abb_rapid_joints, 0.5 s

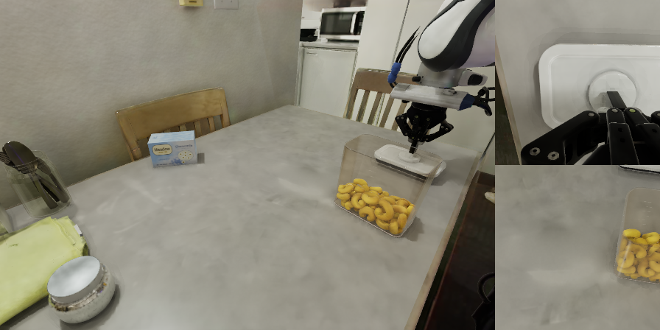R joints -25 22 -8 -129 6 150 56, 444 -299 64, -1 0 -100, 99 -10 -1, 0. Camera 350 437 374, 60 -61 -51, -72 -70 -2
MoveAbsJ [-25.5,21.7,-7.7,-129.1,6.2,150.2,55.6], vmax, fine, tool0;
g_MoveTo 0.0;

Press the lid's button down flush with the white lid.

MoveAbsJ [-25.8,25.4,-7.1,-128.0,7.1,152.8,55.1], vmax, fine, tool0;
